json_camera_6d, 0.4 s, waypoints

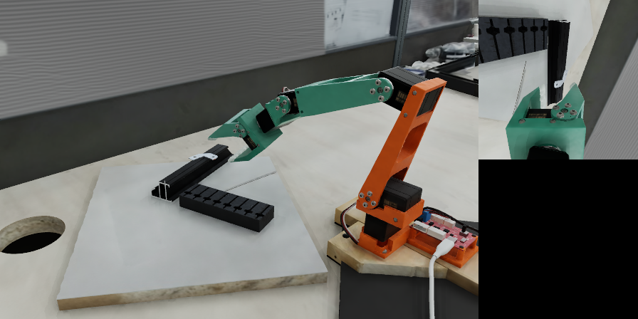R -12 -24 575, -50 34 80, -62 -79 -6, 29. Camera 298, -1 -91 -42
{"arm": {"position": [-0.012, -0.024, 0.575], "rotation": [-0.607, 0.518, -0.603, -0.615, -0.786, -0.056], "gripper": 0.029}}

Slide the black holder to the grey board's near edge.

{"arm": {"position": [-0.017, -0.021, 0.560], "rotation": [-0.348, 0.679, -0.646, -0.823, -0.551, -0.136], "gripper": 0.039}}
